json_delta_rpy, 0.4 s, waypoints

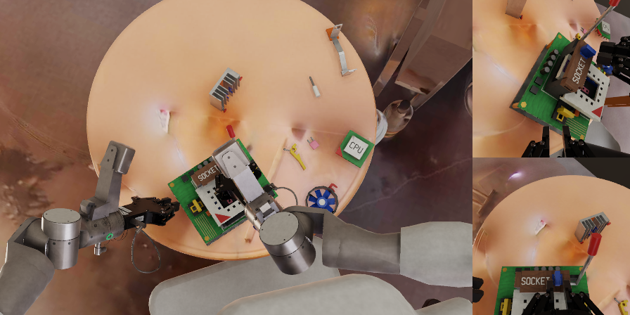R 357 -26 158, 71 20 -68, 28 -96 1, 13. L 328 99 119, 11 -70 -71, -62 -61 50, 17. Camera 113 32 1304, 22 -7 -97, -30 -95 0

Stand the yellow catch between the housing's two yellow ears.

{"right": {"position": {"x": -3.0, "y": -56.1, "z": 6.1}, "rotation": {"roll": -4.9, "pitch": 15.4, "yaw": 2.0}, "grip": 0.18}, "left": {"position": {"x": 0.2, "y": -0.1, "z": 0.2}, "grip": 0.23}}
